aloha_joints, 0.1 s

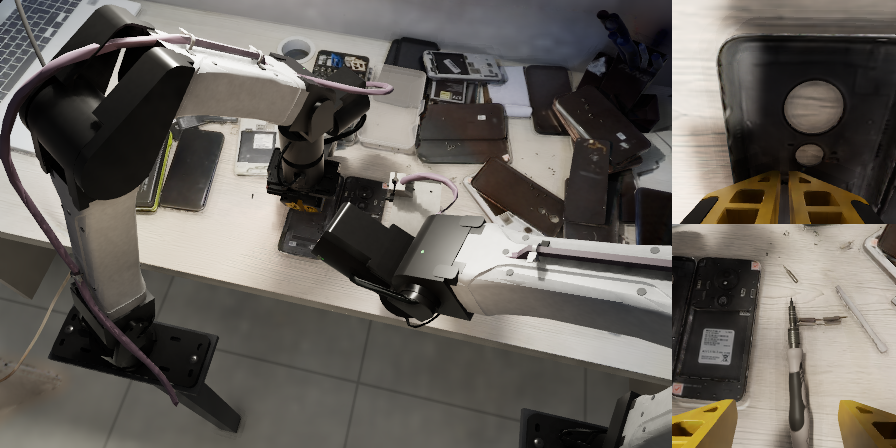R joints 73 96 59 -38 37 62, 192 -16 97, 64 4 -77, 9 -100 2, 50. L joints -32 108 65 -48 1 -33, 268 141 14, -2 1 -100, 1 -100 -1, 3. Camera -121 3 718, 46 11 -88, 23 -97 0
[-0.563, 1.893, 1.129, -0.832, 0.011, -0.570, 0.03, 1.271, 1.670, 1.035, -0.657, 0.649, 1.089, 0.53]

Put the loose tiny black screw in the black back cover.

[-0.563, 1.892, 1.129, -0.832, 0.011, -0.570, 0.19, 1.272, 1.670, 1.035, -0.657, 0.649, 1.089, 0.54]
